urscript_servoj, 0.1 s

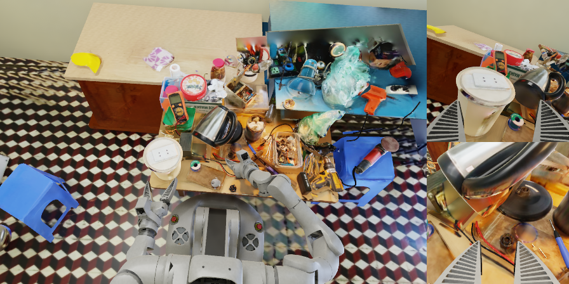R joints -52 -43 -34 -120 68 -58 -30, 560 -53 90, 61 36 -71, 51 -86 0, 55. L joints 142 -18 -9 -168 -17 31 -12, 356 252 242, 93 -2 -35, 10 -94 33, 119. Camera -15 20 1403, 45 2 -89, 8 -100 2
servoj([-0.9000, -0.7453, -0.5992, -2.1018, 1.1927, -1.0077, -0.5157]) # right
rq_move(139) # right
servoj([2.4812, -0.3076, -0.1537, -2.9351, -0.3019, 0.5359, -0.2099]) # left
rq_move(2) # left

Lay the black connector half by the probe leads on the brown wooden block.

servoj([-0.8922, -0.7544, -0.5961, -2.0890, 1.1847, -0.9985, -0.4944]) # right
